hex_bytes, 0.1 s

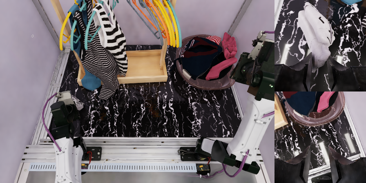R 379 552 404, 21 62 76, 94 8 -32, 36. L -358 857 386, -18 56 81, 98 1 21, 30. Camera 950, -1 86 51, 100 1 0

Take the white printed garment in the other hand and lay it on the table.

8008008008008008009668008008007F6807801FFF
